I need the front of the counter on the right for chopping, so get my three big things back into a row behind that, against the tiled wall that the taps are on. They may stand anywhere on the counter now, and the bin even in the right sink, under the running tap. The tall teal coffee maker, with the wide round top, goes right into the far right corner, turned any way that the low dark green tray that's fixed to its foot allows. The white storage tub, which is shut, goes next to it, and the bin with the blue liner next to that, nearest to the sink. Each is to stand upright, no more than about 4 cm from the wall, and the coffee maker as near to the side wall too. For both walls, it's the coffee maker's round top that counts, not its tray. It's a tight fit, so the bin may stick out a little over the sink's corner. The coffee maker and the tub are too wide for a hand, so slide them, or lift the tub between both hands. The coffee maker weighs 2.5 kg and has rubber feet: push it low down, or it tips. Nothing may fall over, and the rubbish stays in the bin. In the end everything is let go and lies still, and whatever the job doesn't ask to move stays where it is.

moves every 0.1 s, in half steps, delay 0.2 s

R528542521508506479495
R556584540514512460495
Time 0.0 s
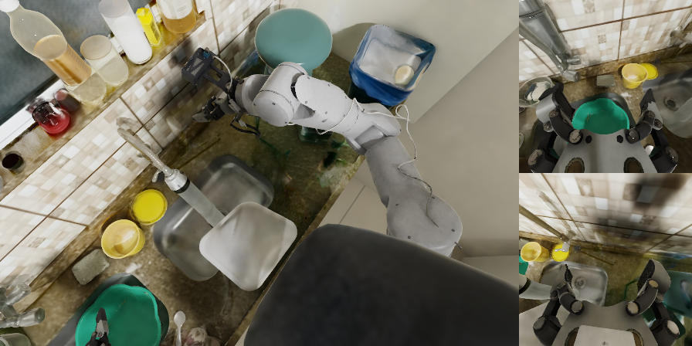C571 R462640347429559538547500588121e571649331 L393666217439526575578505562121e492694156

R564600546515514454473
R562592545515512458475e537458512
R563588548515512461460e537448512
R566586551515514461472
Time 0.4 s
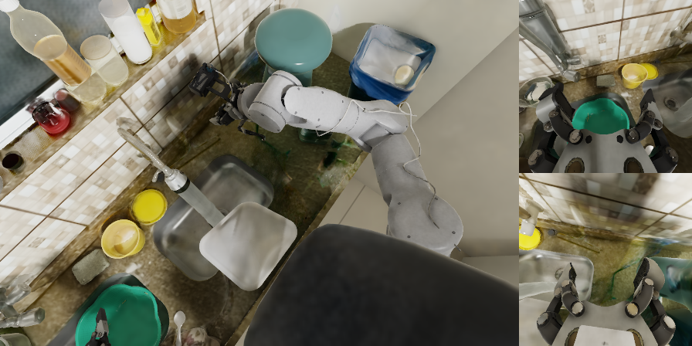C571 R473658354452572549551477583096e575645332 L393666217439526575578505562121e492694156

R565586549514514460460
R564586546514514460471
R566586547515512461460
R565586549516512459471
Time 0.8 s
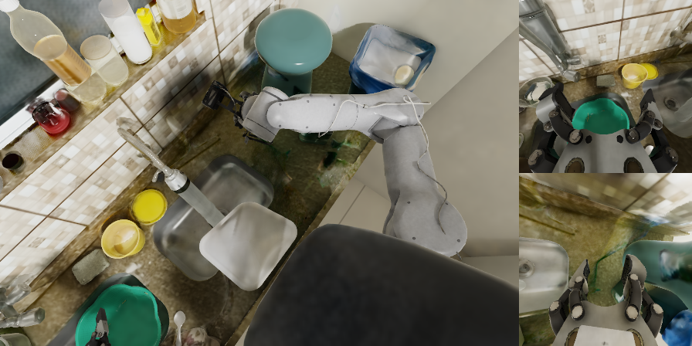C571 R486677363478577559548456576047e577637333 L393666217439526575578505562121e492694156

R564590546515514458464e465460502
R561588544515512458477
R561586544517512457490
R561590542516512456500e429494493
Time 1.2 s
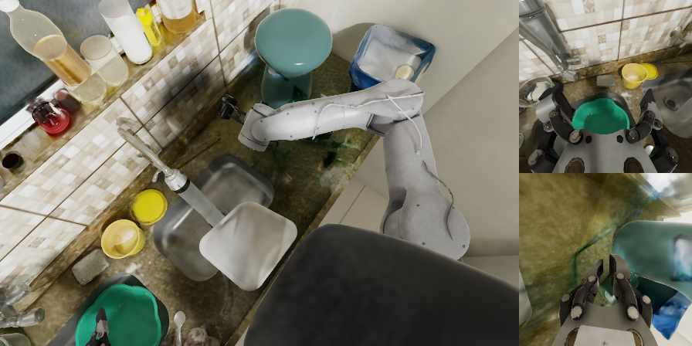C571 R499695373505573568539436566000e572631334 L393666217439526575578505562121e492694156

R552576535513510462500
R540562532511508470500
R521536515506504483500
R508516502504500493500e484498496
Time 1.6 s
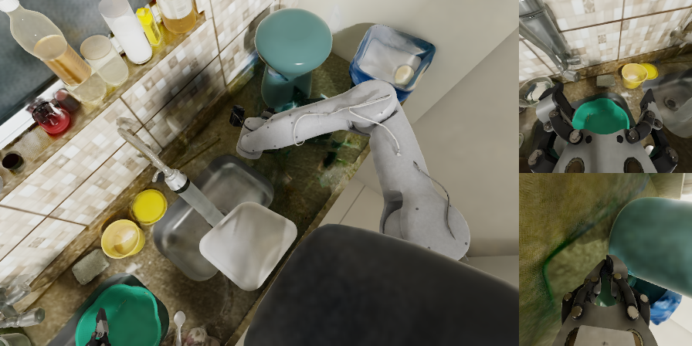C571 R510710380528562573525422557000e562631333 L393666217439526575578505562121e492694156

hold
hold
hold
hold
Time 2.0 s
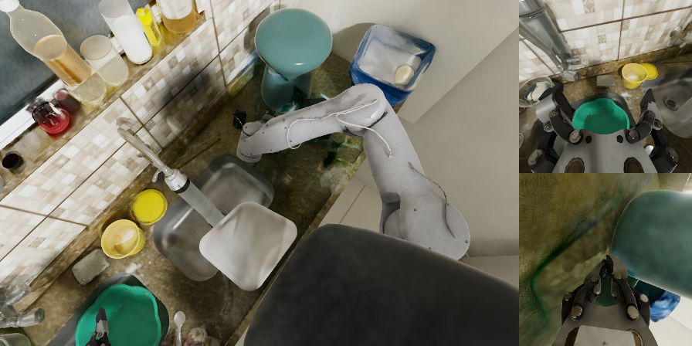C571 R511712381531560574523420556000e559632332 L393666217439526575578505562121e492694156

hold
R502504510
R504508518
R507506517
R508504511e492482498
R505502507e489476499
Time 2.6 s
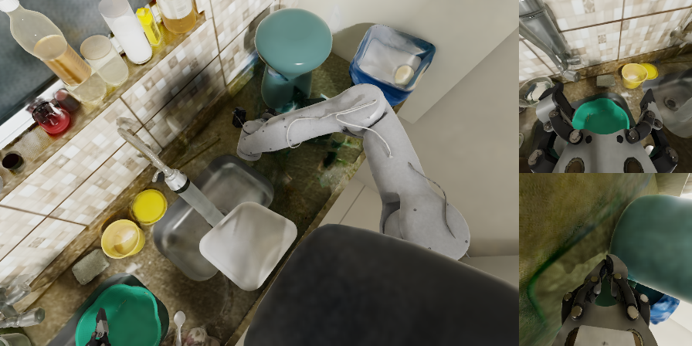C571 R511713383530560574523420556000e558631332 L393666217439526575578505562121e492694156

R502492510
R501492507
R504494505
R504494505e492478498
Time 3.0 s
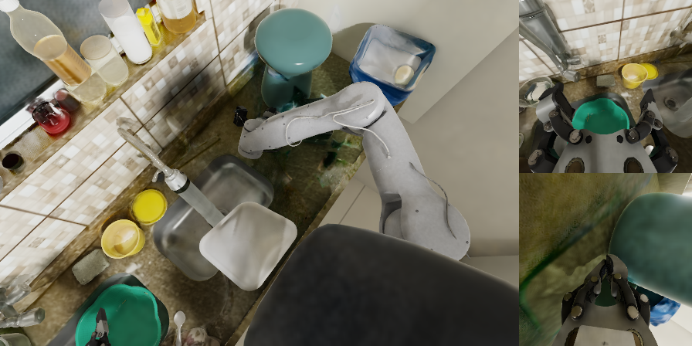C571 R512713384530560574523420556000e557629332 L393666217439526575578505562121e492694156

R504494505e490474497
R499490506
R500492504
R504494502
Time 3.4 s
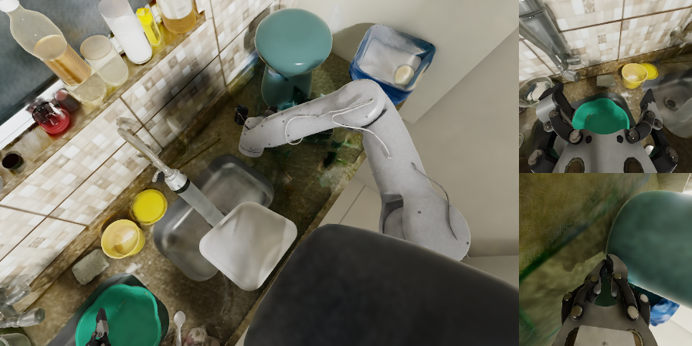C571 R512712385530560574523420556000e556626331 L393666217439526575578505562121e492694156

R504494502e495480497
R504494505e491478495
R501490507
R501492507
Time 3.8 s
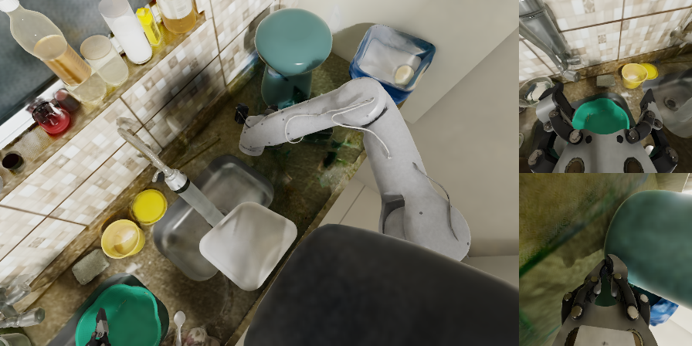C571 R513711385531561573523421556000e556624331 L393666217439526575578505562121e492694156

R503492508
R504490511
R504488513e495480497
R506488514e495478497
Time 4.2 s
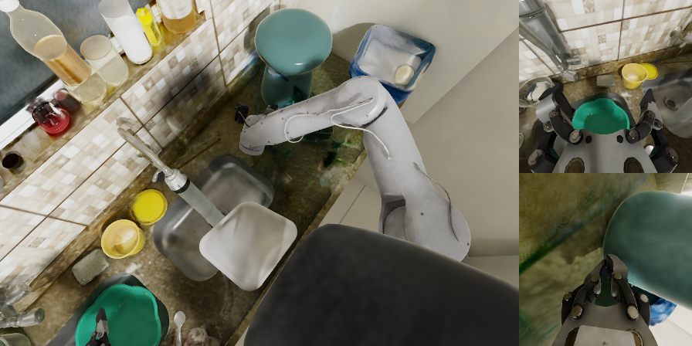C571 R513711385530561573522421557000e555622331 L393666217439526575578505562121e492694156

R507484517
R506484519
R506484519
R508484520
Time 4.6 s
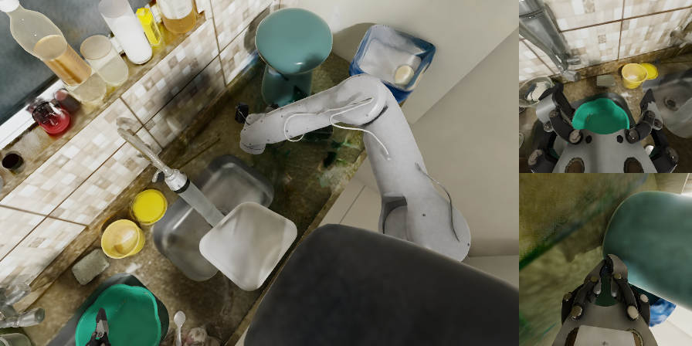C571 R513710385530562573522421558000e555620331 L393666217439526575578505562121e492694156

R510484521
R510484521e497482496
R511486519e496480495
R510484521
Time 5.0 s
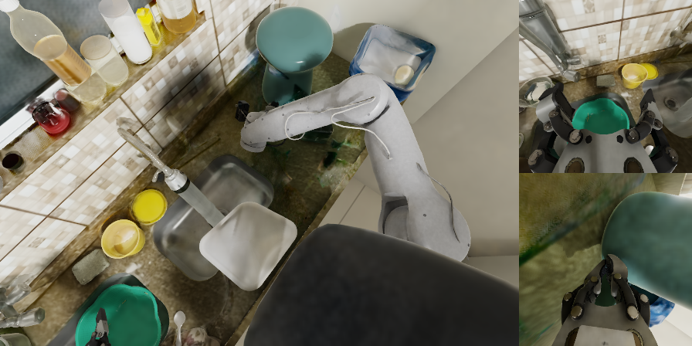C571 R514709387529562573522422558000e555619331 L393666217439526575578505562121e492694156

R508484520
R507486517
R508484520
R510482521
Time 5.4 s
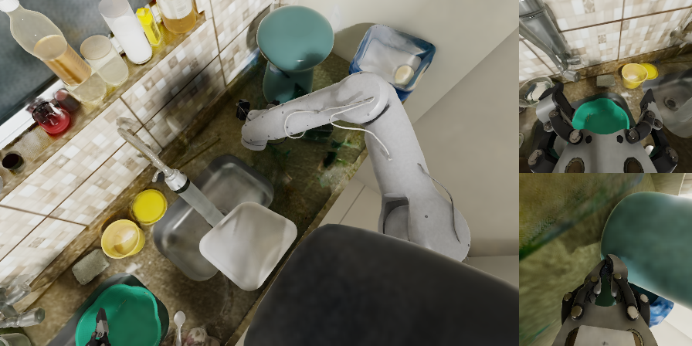C571 R514708387530562573521421558000e555617330 L393666217439526575578505562121e492694156

R510482521
R510484521
R510486521
R511486522e499486497
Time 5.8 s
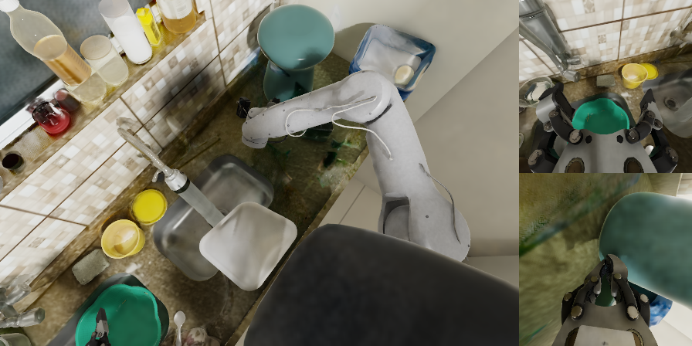C571 R515707389530562573522421558000e555616330 L393666217439526575578505562121e492694156

R511484522e499484497
R513484522
R512484520
R511486519
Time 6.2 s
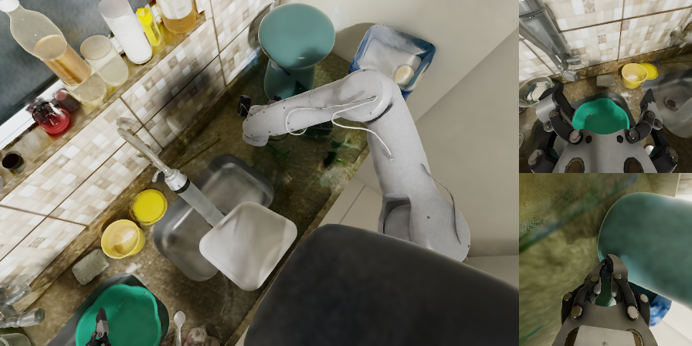C571 R515706390529562573522421558000e555615330 L393666217439526575578505562121e492694156

R511486522
R511486522
R511484522
R513484522
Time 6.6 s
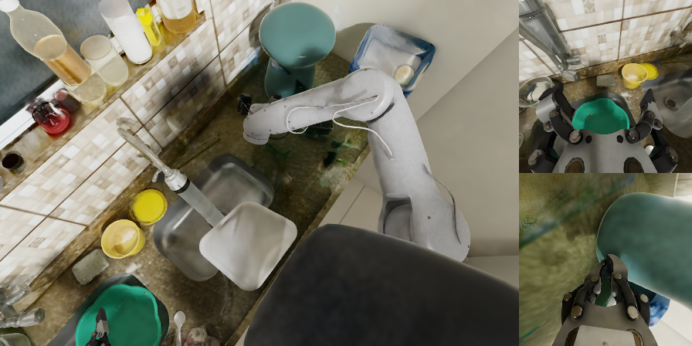C571 R516705391529562573522421558000e556614330 L393666217439526575578505562121e492694156

R513484522
R513484522
R511484522
R513484522
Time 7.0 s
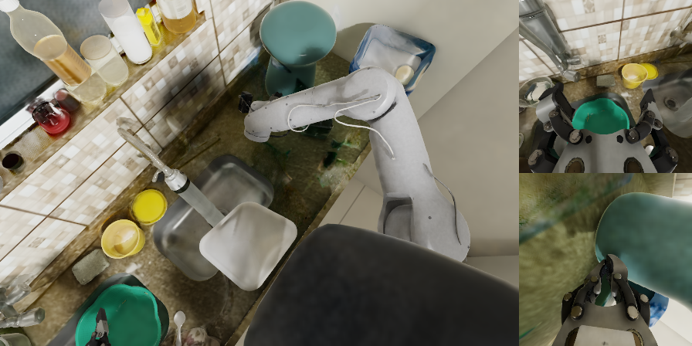C571 R516704392529562573522421558000e557614330 L393666217439526575578505562121e492694156

R513486522
R513484522e501488498
R513486522e499488497
R513484522
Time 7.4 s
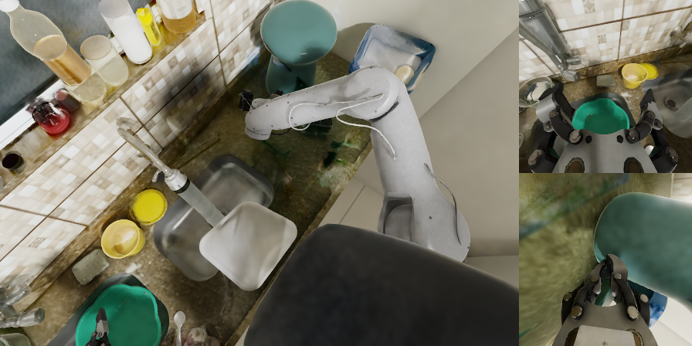C571 R517703394529562573522422558000e557613330 L393666217439526575578505562121e492694156

R511484522
R512486520
R513484522
R513484522
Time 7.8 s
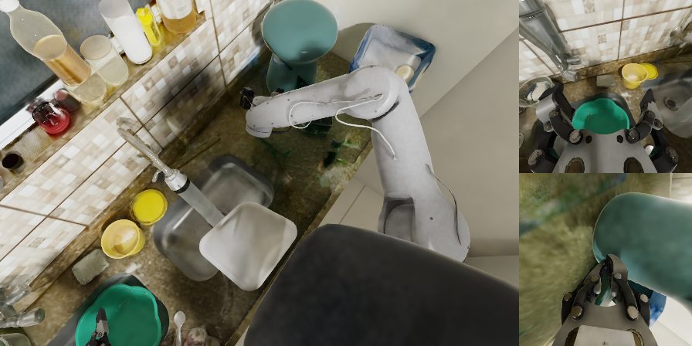C571 R518702395529562573522421558000e557612330 L393666217439526575578505562121e492694156

R513484522
R513484522
R513484522
R515484523
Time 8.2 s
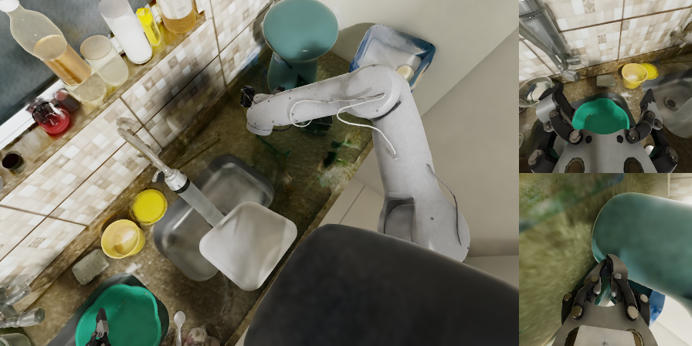C571 R518701396529562573522421558000e558611330 L393666217439526575578505562121e492694156

R515484523
R515484523
R514484521
R514486521
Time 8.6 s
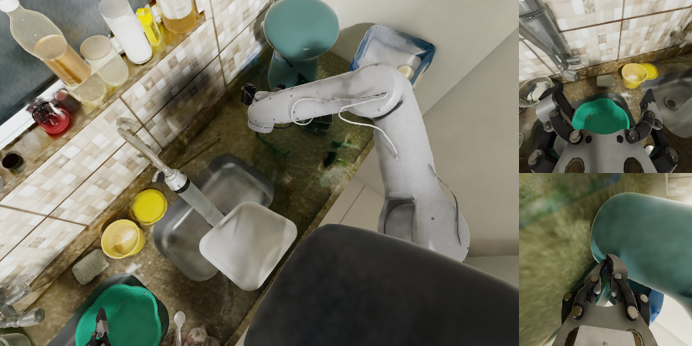C571 R519700398529562573522421558000e559611330 L393666217439526575578505562121e492694156

R513484522
R513484522
R515484523
R515484523
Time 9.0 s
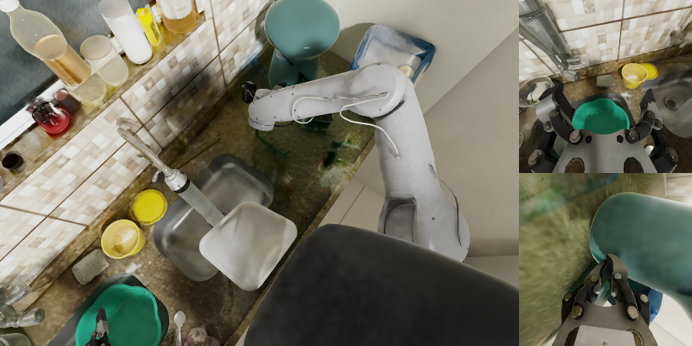C571 R519699399529562573522422558000e559611330 L393666217439526575578505562121e492694156

R515484523
R515484523
R515484523
R515484523
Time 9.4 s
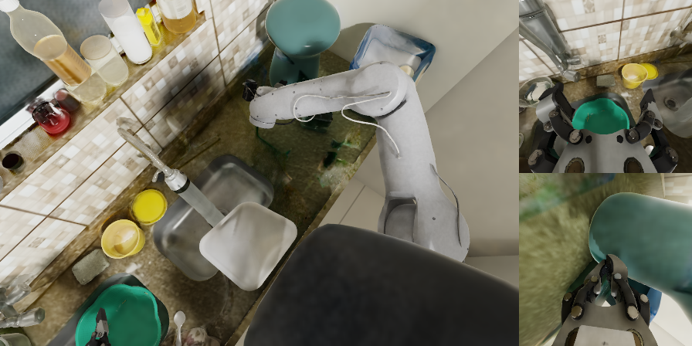C571 R520698400529562573522422558000e560610330 L393666217439526575578505562121e492694156

R514484521
R514484521
R513484522
R510484516
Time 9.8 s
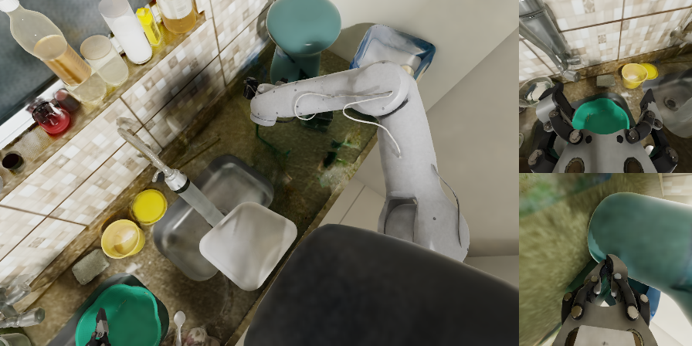C571 R521697401529562573522422558000e561610330 L393666217439526575578505562121e492694156

R507484508
R504484502
R501486498
R498488495
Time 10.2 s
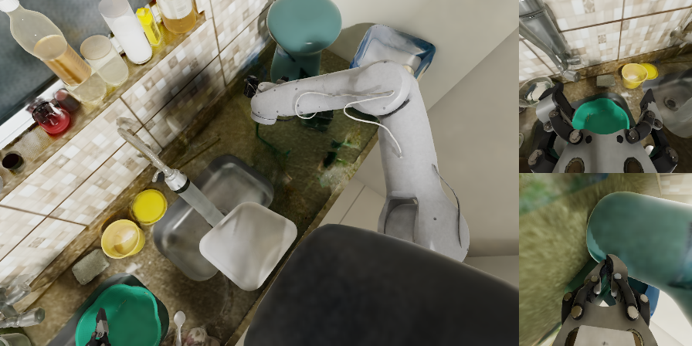C571 R521696402530561573522421557000e561609330 L393666217439526575578505562121e492694156

R496492494
R496498494
hold
hold
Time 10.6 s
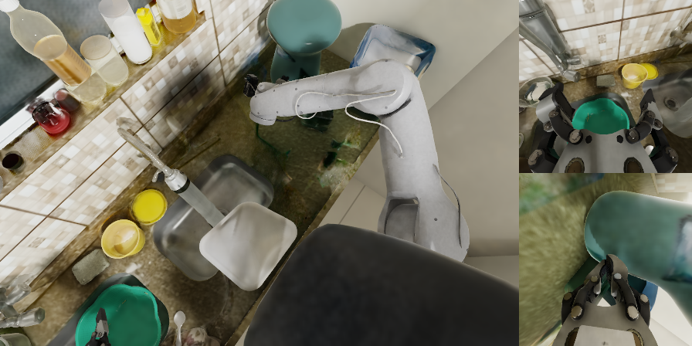C571 R521694401530560574523420556000e561609330 L393666217439526575578505562121e492694156

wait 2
R500530500
R498560499500498500500
R501554498
R501554498
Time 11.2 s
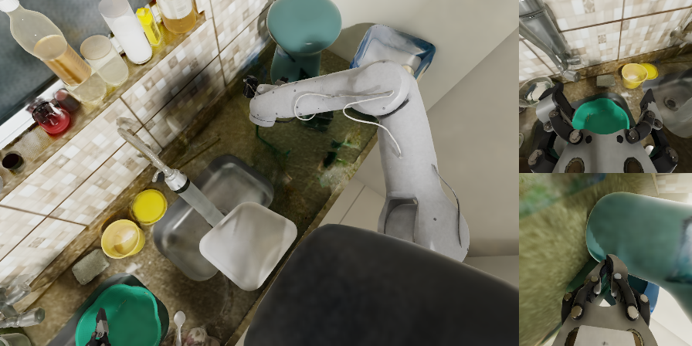C571 R520699401530560574523420555000e560611330 L393666217439526575578505562121e492694156

R496564503
R501556498
R505540503
R504528511
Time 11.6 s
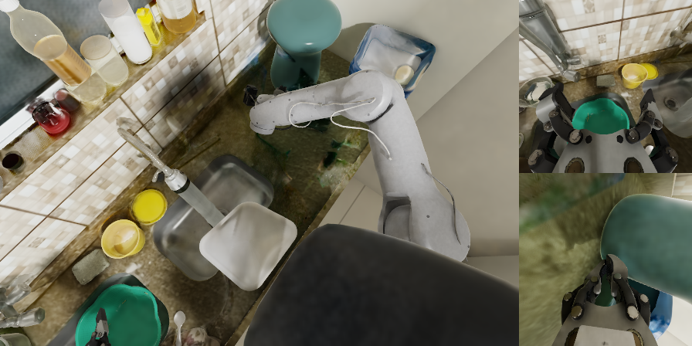C571 R521710401530560574522420556000e557618331 L393666217439526575578505562121e492694156

R507520508
R504508505
R503500504
R503498504
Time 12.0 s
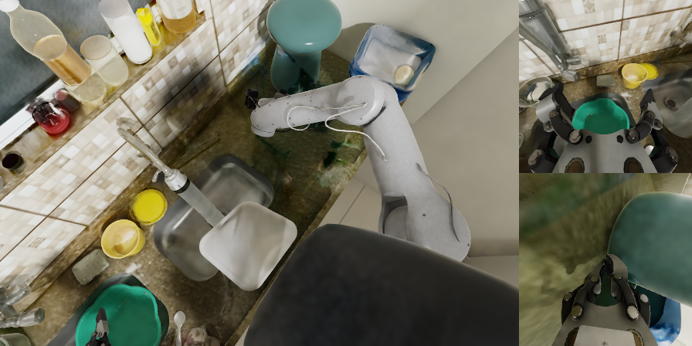C571 R521713402530560574522420556000e556621331 L393666217439526575578505562121e492694156

R503496504
R504494506
R504492506
R504494505
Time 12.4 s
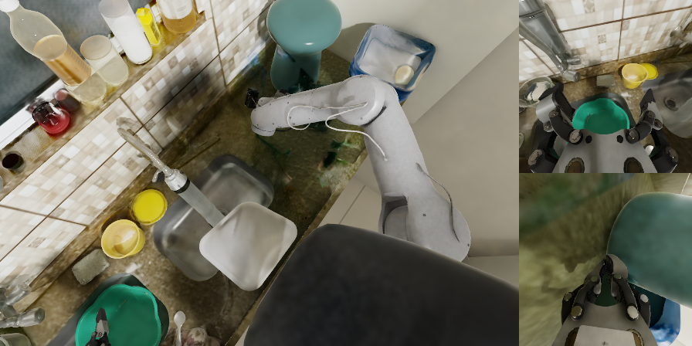C571 R521712403529560574522420556000e556620331 L393666217439526575578505562121e492694156

R504494505
R504494505
R506494505
R506496505
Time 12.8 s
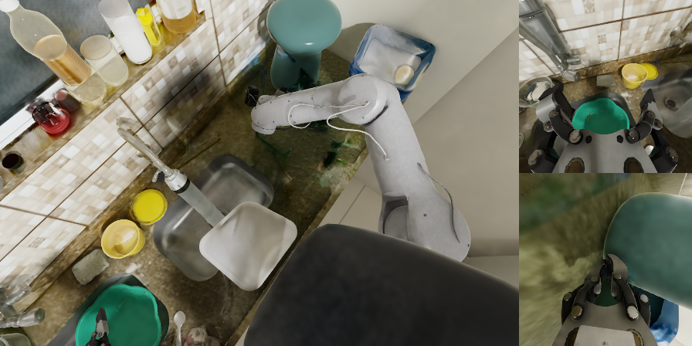C571 R521711404529560574522420556000e556620331 L393666217439526575578505562121e492694156

R505496507
R507494508
R508492511
R510490512
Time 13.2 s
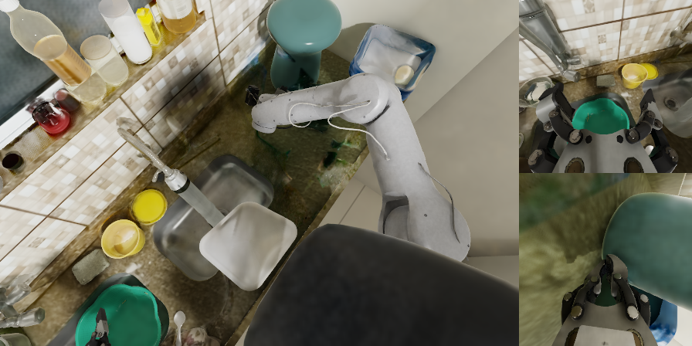C571 R522710404529561574522421557000e557619331 L393666217439526575578505562121e492694156

R509490513
R510488516
R512486517
R512484520
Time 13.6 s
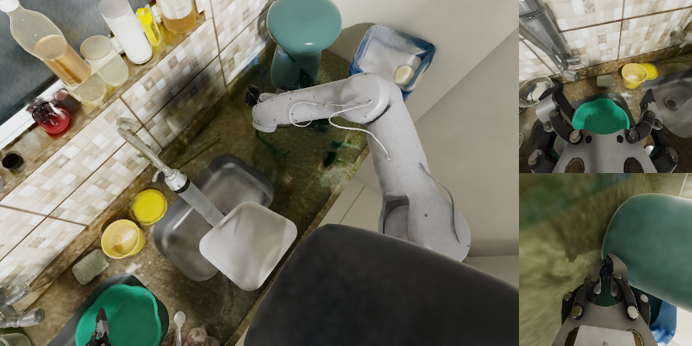C571 R522710404529562573521421558000e557619331 L393666217439526575578505562121e492694156

R513482522
R513482522
R513482522
R513480522
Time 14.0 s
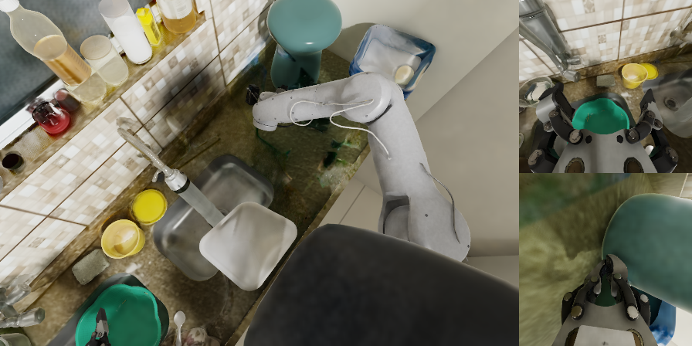C571 R522710404529562573521422559000e558619331 L393666217439526575578505562121e492694156

R515480523
R515480523e516502504
R513482522
R511484522
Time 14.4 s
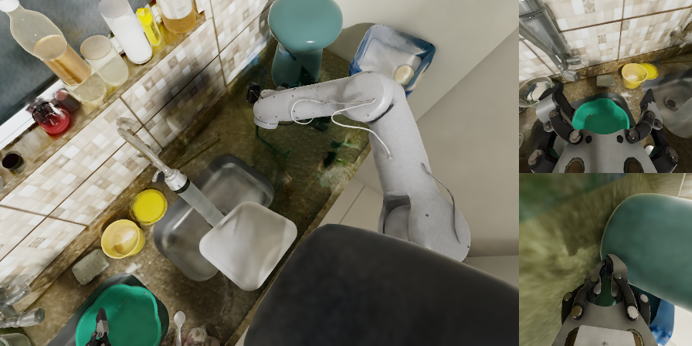C571 R523708406529562573521422558000e559618331 L393666217439526575578505562121e492694156

R511486519
R511484522
R512482524
R514482525
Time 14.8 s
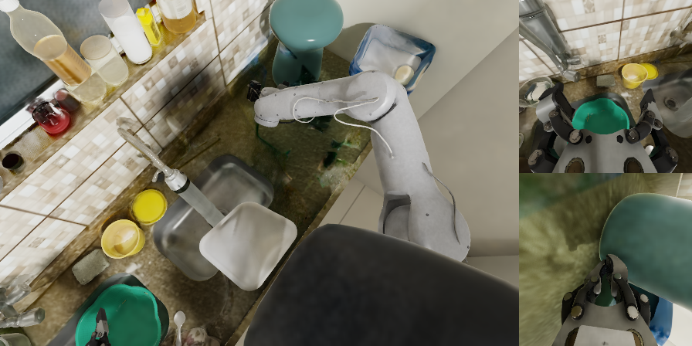C571 R523708407529562573521422558000e560618332 L393666217439526575578505562121e492694156

R515482523
R513482522
R513482522
R515482523
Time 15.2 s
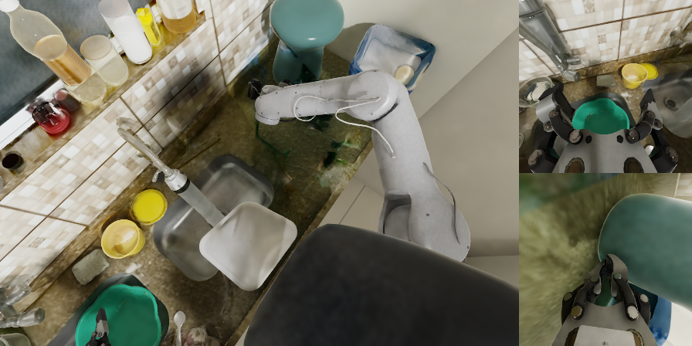C571 R524707408529562573521422558000e561618332 L393666217439526575578505562121e492694156

R515480523
R515480523
R514480525
R514482525
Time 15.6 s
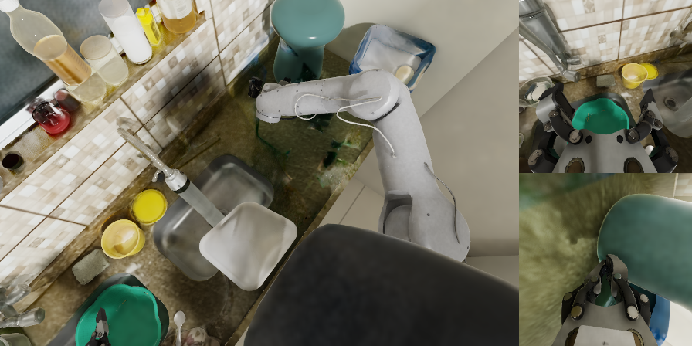C571 R524706409529562573521422558000e561618332 L393666217439526575578505562121e492694156

R515482523
R516482522
R515482523
R515482523
